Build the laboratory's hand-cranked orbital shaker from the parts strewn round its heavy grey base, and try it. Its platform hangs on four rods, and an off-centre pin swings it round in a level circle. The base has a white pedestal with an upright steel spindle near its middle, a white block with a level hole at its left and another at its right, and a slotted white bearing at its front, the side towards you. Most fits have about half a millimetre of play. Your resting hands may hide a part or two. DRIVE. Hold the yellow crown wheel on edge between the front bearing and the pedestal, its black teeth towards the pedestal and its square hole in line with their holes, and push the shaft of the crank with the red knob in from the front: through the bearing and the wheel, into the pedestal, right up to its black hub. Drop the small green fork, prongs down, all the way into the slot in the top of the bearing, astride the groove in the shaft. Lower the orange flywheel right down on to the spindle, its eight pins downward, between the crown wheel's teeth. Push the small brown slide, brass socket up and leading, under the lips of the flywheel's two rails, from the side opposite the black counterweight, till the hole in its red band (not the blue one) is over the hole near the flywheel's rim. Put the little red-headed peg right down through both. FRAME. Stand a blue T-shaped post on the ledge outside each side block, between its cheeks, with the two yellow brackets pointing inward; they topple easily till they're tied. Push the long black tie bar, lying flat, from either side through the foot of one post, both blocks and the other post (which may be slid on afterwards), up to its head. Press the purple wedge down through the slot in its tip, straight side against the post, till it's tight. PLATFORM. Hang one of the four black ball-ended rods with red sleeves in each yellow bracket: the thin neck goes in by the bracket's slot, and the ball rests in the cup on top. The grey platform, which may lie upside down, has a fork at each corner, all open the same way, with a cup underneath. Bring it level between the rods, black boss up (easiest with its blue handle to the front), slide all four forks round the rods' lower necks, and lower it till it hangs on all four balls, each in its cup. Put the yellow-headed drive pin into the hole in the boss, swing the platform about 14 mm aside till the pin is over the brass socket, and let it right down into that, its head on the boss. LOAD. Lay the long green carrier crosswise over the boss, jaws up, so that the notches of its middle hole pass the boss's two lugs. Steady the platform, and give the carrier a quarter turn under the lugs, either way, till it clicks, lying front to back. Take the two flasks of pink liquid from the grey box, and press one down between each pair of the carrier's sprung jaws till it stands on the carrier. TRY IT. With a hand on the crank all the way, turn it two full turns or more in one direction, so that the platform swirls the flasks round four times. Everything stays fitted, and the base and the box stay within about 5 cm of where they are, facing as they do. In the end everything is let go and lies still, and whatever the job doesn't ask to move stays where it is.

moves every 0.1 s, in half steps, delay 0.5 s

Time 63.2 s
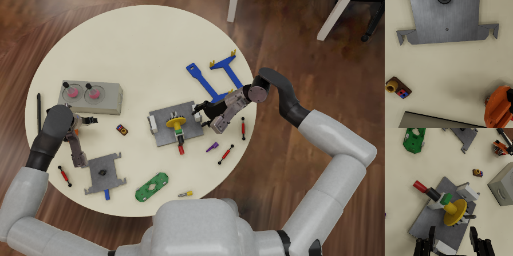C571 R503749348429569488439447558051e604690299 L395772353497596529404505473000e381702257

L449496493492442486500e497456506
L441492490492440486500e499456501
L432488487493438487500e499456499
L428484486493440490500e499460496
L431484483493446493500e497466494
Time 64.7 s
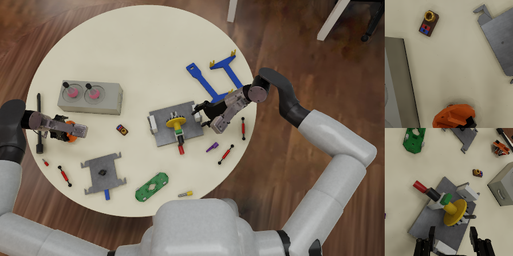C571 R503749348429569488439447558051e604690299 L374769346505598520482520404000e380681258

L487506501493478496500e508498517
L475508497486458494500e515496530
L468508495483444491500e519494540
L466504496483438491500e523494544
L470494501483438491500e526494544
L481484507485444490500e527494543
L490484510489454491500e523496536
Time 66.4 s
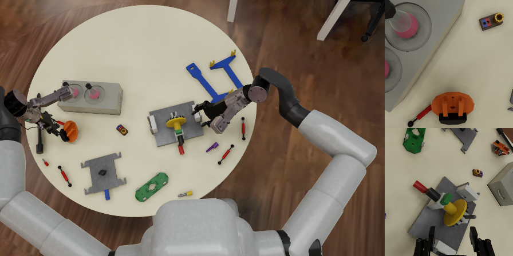C571 R503749348429569488439447558051e604690299 L367767348511599507553500415000e388679272

L500500500500502500511
hold
hold
hold
hold
hold
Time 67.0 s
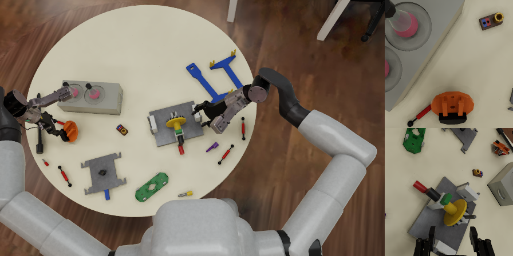C571 R503749348429569488439447558051e604690299 L367767348511599507553500415049e388679272

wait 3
L503522503e504512507
L507570507e512536521
L515608507e519558529
L516598499e517554523
L511550497e508530511
L504514501
hold
hold
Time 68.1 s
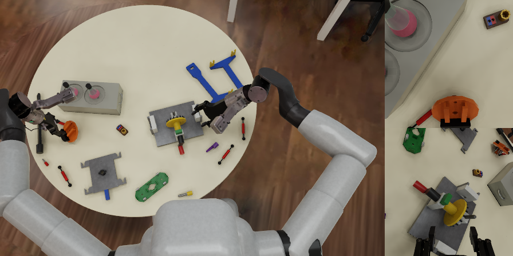C571 R503749348429569488439447558051e604690299 L367775349511599508552501415051e389683274

hold
hold
L501498501501500499460
L500500500501500499460
L500500500500500500461
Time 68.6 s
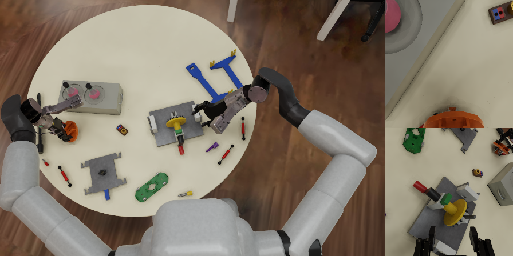C571 R503749348429569488439447558051e604690299 L369785348511599507552500415051e391689277

L500500500500500500461
L500500500500500500461
hold
L500488500
L500476500
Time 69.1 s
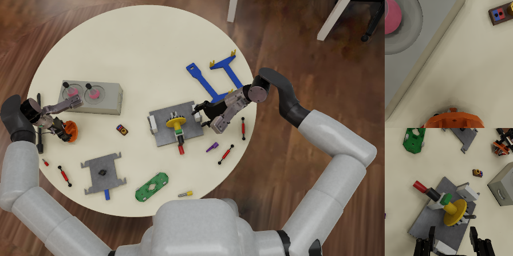C571 R503749348429569488439447558051e604690299 L369785349511599507552500415040e391689277

L500468500
L497466500
L499466499
L497468500
L499468499
L497468500
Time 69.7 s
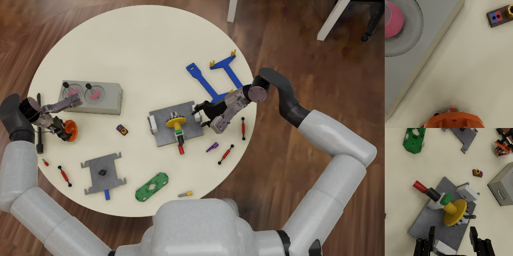C571 R503749348429569488439447558051e604690299 L369782349511599507552500414040e391687276

L497478500
L497492500
L499498496
L499500496
hold
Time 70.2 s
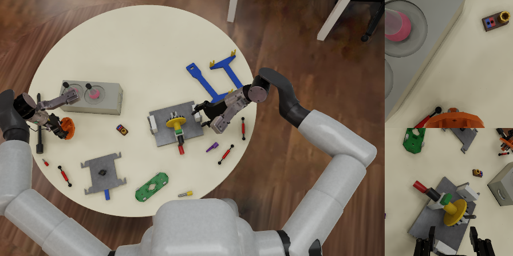C571 R503749348429569488439447558051e604690299 L369775349511599507552500414040e389683274

hold
hold
hold
hold
hold
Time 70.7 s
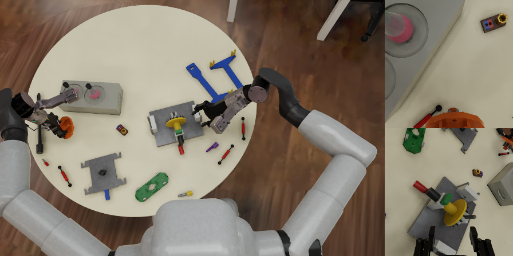C571 R503749348429569488439447558051e604690299 L369773349511599507552500414040e389682274

hold
L510496507501506501490e504498504
L539488526503526506490e510488510
L582474551505552514490e521476522
L629458573511576520490e528462529
L662442582515592524490e536450532
L685430577516604529490e543442531
L697424563518610530490e546438528
L697424541518608530490e548436521
L682430516516600531490e545438515
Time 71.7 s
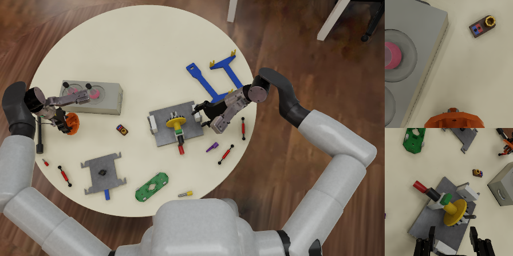C571 R503749348429569488439447558051e604690299 L378770355504600507529506404040e392678276

L656444497512586530490e541446511
L618460487508568523490e532458505
L572476489504542513490e520474500
L528488495503516506490e508490500
L508496500
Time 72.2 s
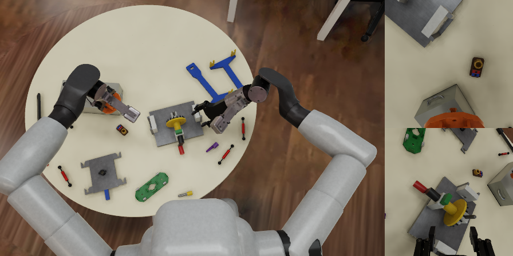C571 R503749348429569488439447558051e604690299 L422754370491596525440514421040e401665282

L504498501
L504498501
hold
hold
hold
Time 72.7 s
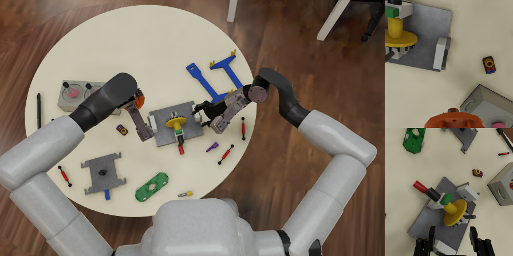C571 R503749348429569488439447558051e604690299 L441747368489593534412507453040e407657284

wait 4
L545504504507518504490e520492509
L646516501520560515490e563476528
L730534471524594519490e601464539
L703540446515582516490e593470530
L590526461505538509490e546486514
L513508490500508503490
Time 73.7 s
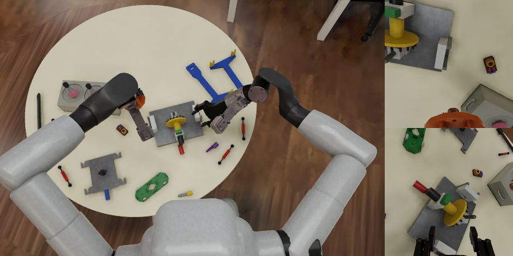C571 R503749348429569488439447558051e604690299 L444746369490592537410507457040e411656285

L491500503
L496498501
L496500501
L496500501
L496500501
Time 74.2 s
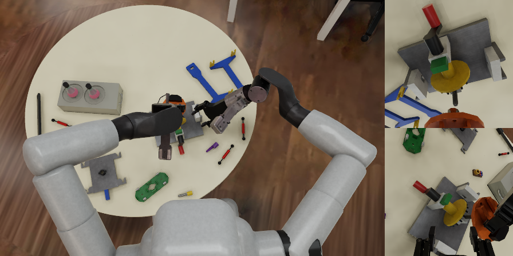C571 R503749348429569488439447558051e604690299 L480752363504587550400501506040e424652290

L496500501
L496500501
hold
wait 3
L499504499
L499508499
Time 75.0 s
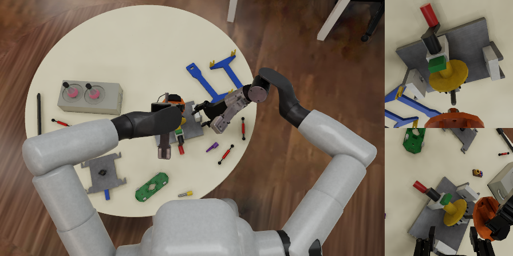C571 R503749348429569488439447558051e604690299 L479752364504587550400501506040e424652290

L499510499
L500512497e480530508
L500512497e476534509
L504510493
L504504496
L503500497
L504500499
L504500499
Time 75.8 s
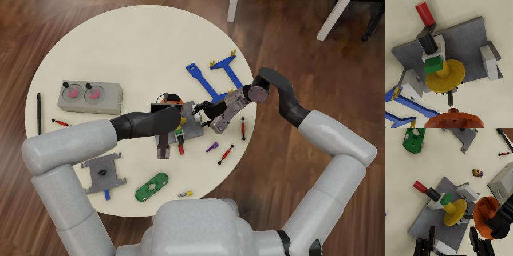C571 R503749348429569488439447558051e604690299 L478754364503586550400500505040e422654290

L503502497
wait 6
L503502500
L503504500
L503508500
L501512501
L500514500e491524508
L499514501e489528508
L501512501
L501510501
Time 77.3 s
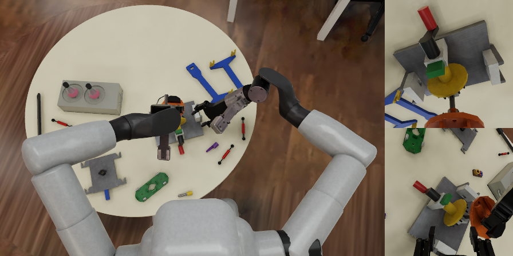C571 R503749348429569488439447558051e604690299 L479755363503587550400501506040e421657291

L500510503
L500510503
L499508501
L501508501e496516504
L501510501e494520506
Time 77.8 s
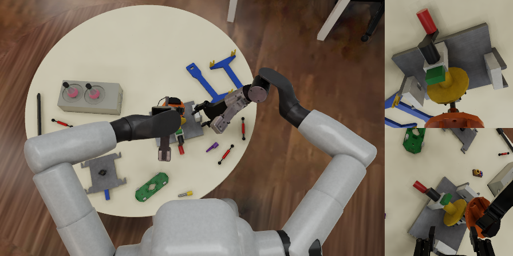C571 R503749348429569488439447558051e604690299 L479758363503587550400501506040e419661292

L501510501
L500508503
L500504503
L500506503
L500508503
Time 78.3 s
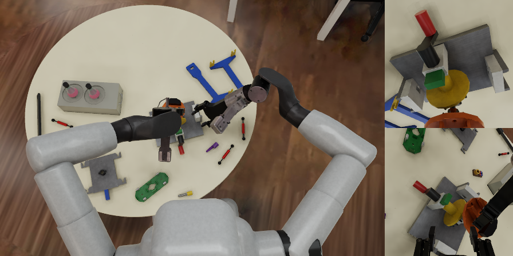C571 R503749348429569488439447558051e604690299 L479760363503587550400500506040e419662293

L499510501
L500510503
L501506501
hold
Le496510501
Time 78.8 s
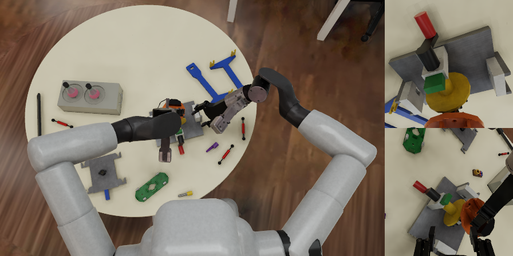C571 R503749348429569488439447558051e604690299 L479762363503587550400501506040e419664294

Le496510501
hold
hold
hold
L500502503500500500514
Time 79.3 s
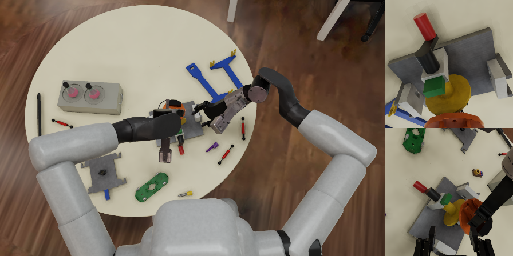C571 R503749348429569488439447558051e604690299 L479763363503587550400500506040e419665294

L500502503500500500507
L500502503500500500505
hold
hold
hold
hold
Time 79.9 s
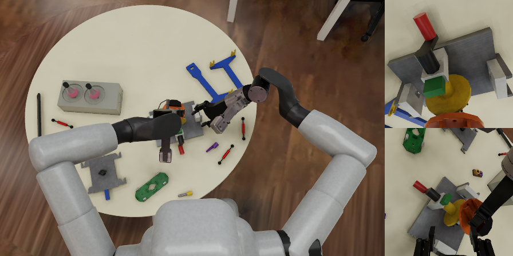C571 R503749348429569488439447558051e605690299 L479763363503587550400500505044e418666294

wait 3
R504504499499506501500e507502493
R517512489499518501500e532504472
R533522477497534500500e558506447
R543526467497540500500e568504429
R542522465500536500500e561502430
R530514474501524499500e541500450
R514506483501510499500e517500478
R502502493
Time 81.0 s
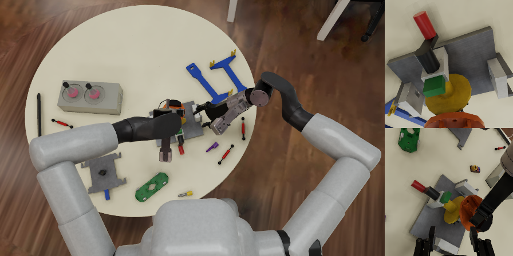C571 R505751347427568495445446564051e608691296 L479763364503587550400501505047e418666294

hold
hold
hold
L494480523e504494499
L482434573e511480497
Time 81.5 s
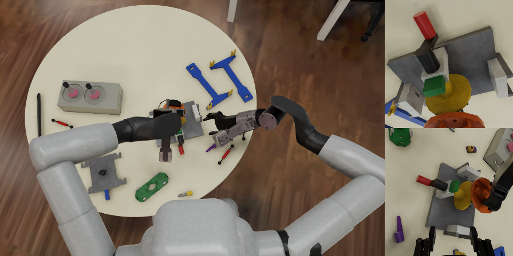C571 R512754342428568512461446575051e619691284 L479763364503587550400501505047e419666294

L469386613e516468496
L471386603506496500500e516472496
L489438549e509486497
L500482511
hold
hold
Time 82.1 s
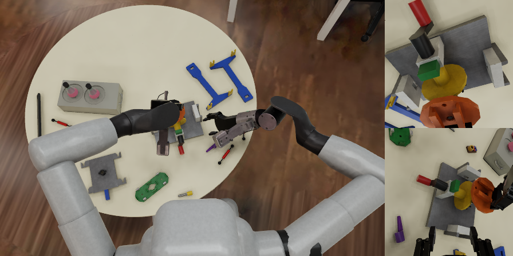C571 R512754342428568512461446575051e619691284 L477757371503588548400500507047e420665294

hold
L501498501501502499500e499500499
L498500507503506500500e496500499
L493502513504512501500e492502497
L484508515504516501500e487504496
L478514515504520501500e483506494
L471520511501524504500e480508494
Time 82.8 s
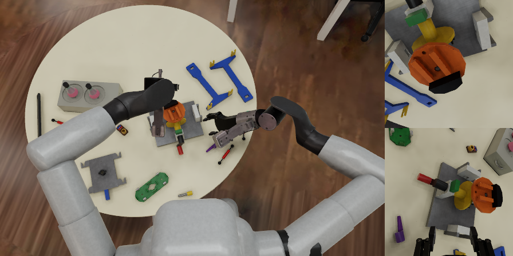C571 R512754342428568512461446575051e619691284 L474746381503587550400500505047e421662294

L466526502498528507500e480510494
L459534495497530508500e479510493
L448542483493530510500e476510492
L437550472486528511500e475512491
L429552460481526512500e476512490
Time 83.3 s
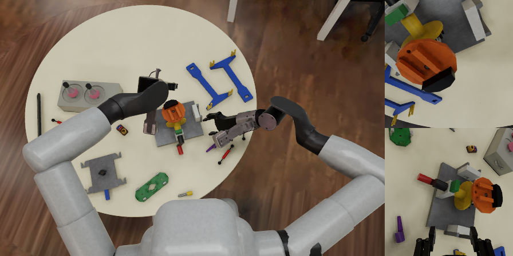C571 R512754342428568512461446575051e619691284 L472748384511585552403498523047e418662293

L420556452478524515500e476512490
L412554443474520516500e476512490
L408552436473516515500e478510488
L408546433473512515500e478510488
L409542432473508515500e479510490
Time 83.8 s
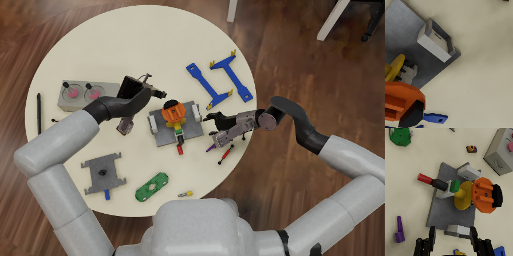C571 R512754342428568512461446575051e619691284 L460758379516590540414493550047e412665290

L418534438473506512500e483510491
L426526443477502511500e487508493
L439520454481500510500e487506493
L454514464486500508500e492506494
L472508480493500504500e494504497
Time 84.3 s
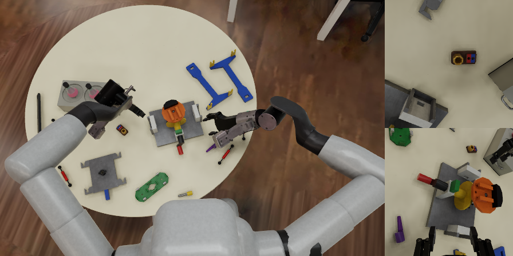C571 R512754342428568512461446575051e619691284 L439769362508598516424496564047e407667288

L486504491e497502497
L494502497
hold
hold
hold
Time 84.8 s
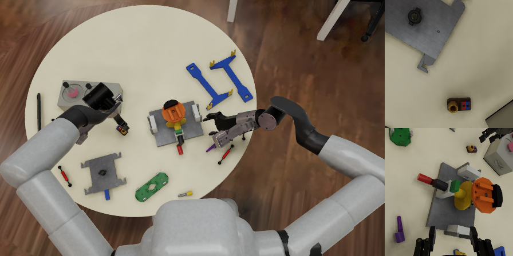C571 R512754342428568512461446575051e619691284 L426774352501600501425500566047e405668287

L500536503e505522511
L500604503e514562526
L503626494e518576530
L503578489e511546517
L501522496
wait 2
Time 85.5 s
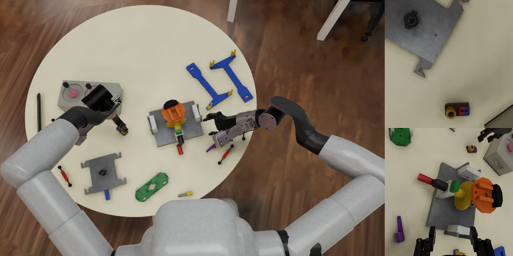C571 R512754342428568512461446575051e619691284 L424779352500600502425499566047e405670287

hold
L501500501500498500460
L501500501500498500460
L501500501500500500466
L500500500500500500483
L500500500500500500483
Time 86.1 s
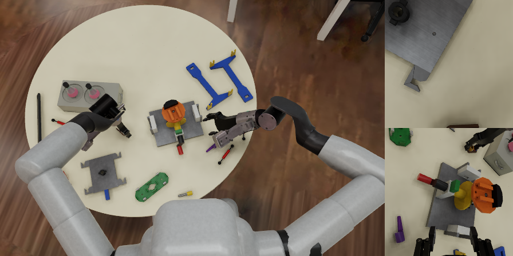C571 R512754342428568512461446575051e619691284 L425792351500600500425500566047e406679290

L500500500500500500483
L500488500
L500476500
L500468503
L499468501e482500487
L500468500e480504485
L504470499
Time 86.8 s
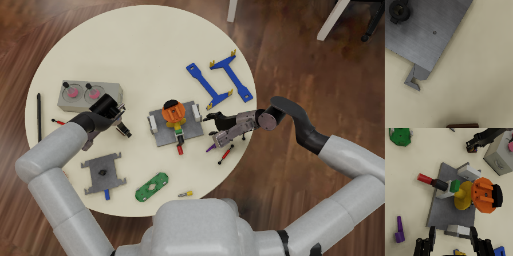C571 R512754342428568512461446575051e619691284 L425791351500600500425500566019e406679290

L504470499
L500468503
L500480500
L500492500
hold
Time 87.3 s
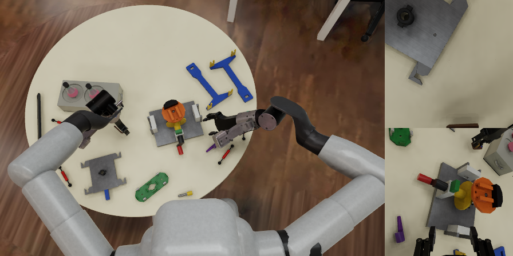C571 R512754342428568512461446575051e619691284 L425784351500600500425500566019e403677288

hold
hold
L501498501e501498501
L510498510504500496490e501498501
L524496522510498493490e501496501
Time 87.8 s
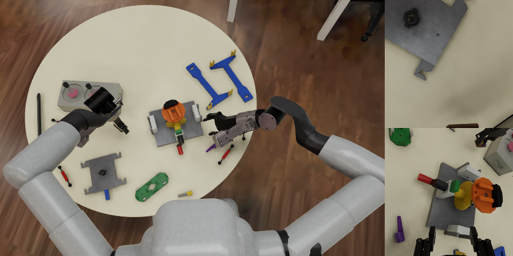C571 R512754342428568512461446575051e619691284 L425780351500600500425500566019e403674287

L535494533516496490490e503496500
L546490542520494486490e503494500
L551484551523490483490e501492499
L551478556526486484490e501492499
L550472560529480484490e501492499
L544466563530474482490e500490497
L534460562527466482490e501490499
L520460556524460485490e501490499
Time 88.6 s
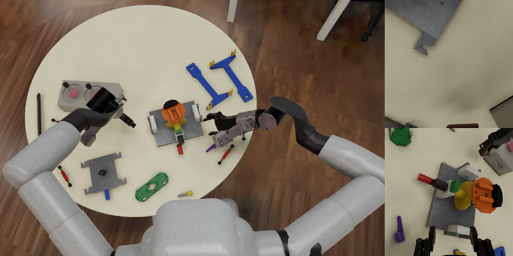C571 R512754342428568512461446575051e619691284 L435777361511598516421499561019e403673287

L505464548520456486490e501490499
L492468535516452488490e501490499
L478474524510448490490e501490499
L469484505504446493490e501490499
L465490492499448496490e501490499
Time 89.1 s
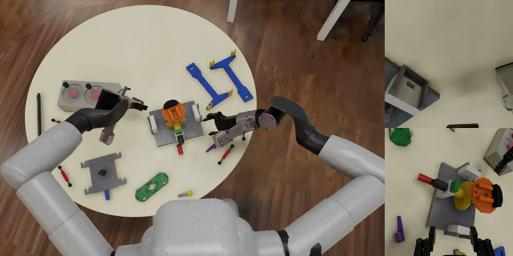C571 R512754342428568512461446575051e619691284 L444770375517590541408499540019e403671286

L465498478494452497490e501490499
L467500471493456498490e501492499
L471504464490462498490e500492497
L478506466490470498490e501494499
L484504471493478501490e501496499
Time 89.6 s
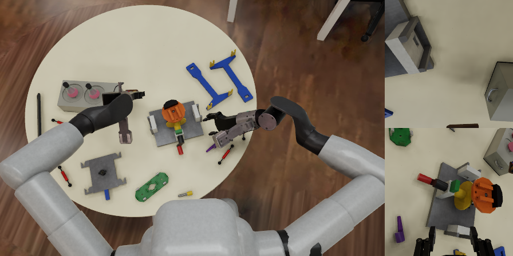C571 R512754342428568512461446575051e619691284 L438763381499584554401506489019e403669286

L490502481496486501490e500498500
L499502493e500500500
hold
hold
hold
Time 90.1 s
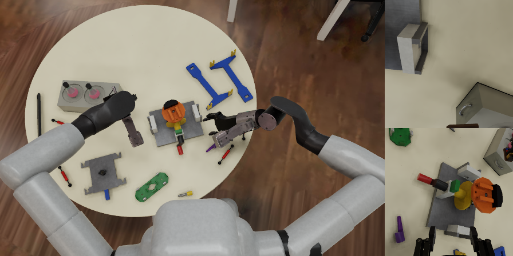C571 R512754342428568512461446575051e619691284 L431764374485588545409506459019e404667285

hold
L504498501500498497490e500500500
L516494502502486490490e504500504
L532490502503472483490e510502507
L547488497502460479490e514504512
L557490487498450474490e517506514
L566494473494442470490e518506516
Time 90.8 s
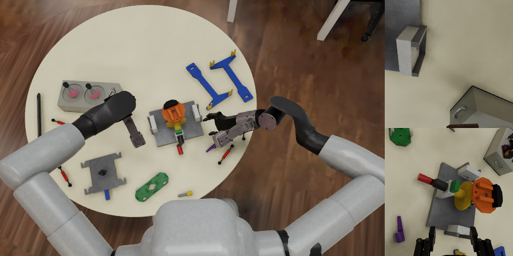C571 R512754342428568512461446575051e619691284 L431764372483589543411505455019e404667285

L572496456485440470490e521504516
L576498438478440471490e521504516
L581496428472444474490e520506515
L579496421469450477490e518506513
L574492427471458481490e517506512
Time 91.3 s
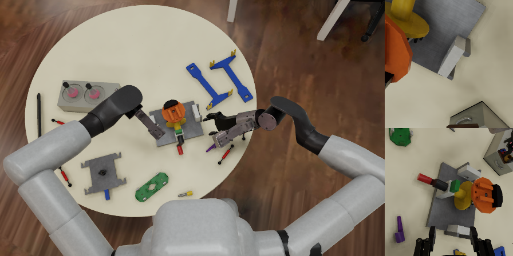C571 R512754342428568512461446575051e619691284 L441762370486592537434519427019e407668288

L556492440476470487490e511504509
L536494463486482491490e507502504
L513498488494494497490e501500501
hold
hold
